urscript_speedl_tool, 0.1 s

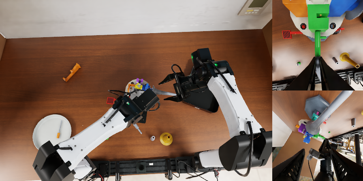R 116 675 264, -75 66 -2, 31 31 -90, 64. L -7 750 190, 3 97 25, 99 1 -15, 11. Camera 903, 0 93 37, 100 0 0

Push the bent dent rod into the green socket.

speedl(in_tool([0.000, 0.000, 0.000, 0.00, 0.00, 0.00]), a=5) # right
rq_move(80) # right
speedl(in_tool([0.000, 0.000, 0.000, 0.00, 0.00, 0.00]), a=5) # left
rq_move(255) # left
